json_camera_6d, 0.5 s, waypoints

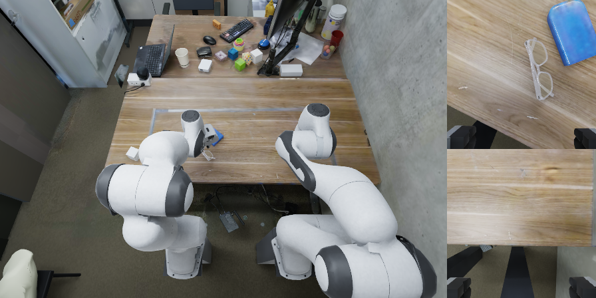R 315 9 998, 5 48 88, 100 -3 -4, 78. L -118 3 1149, 3 46 89, 90 -39 17, 78. Camera 1192, -2 -46 -89
{"right": {"position": [0.315, 0.009, 0.998], "rotation": [-0.008, -0.876, 0.481, 0.999, -0.030, -0.038], "gripper": 0.078}, "left": {"position": [-0.118, 0.003, 1.149], "rotation": [-0.425, -0.798, 0.429, 0.905, -0.389, 0.174], "gripper": 0.078}}

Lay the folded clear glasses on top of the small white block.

{"right": {"position": [0.315, 0.009, 0.998], "rotation": [-0.008, -0.876, 0.481, 0.999, -0.030, -0.038], "gripper": 0.078}, "left": {"position": [-0.080, 0.008, 1.256], "rotation": [-0.646, -0.672, 0.362, 0.763, -0.582, 0.281], "gripper": 0.078}}
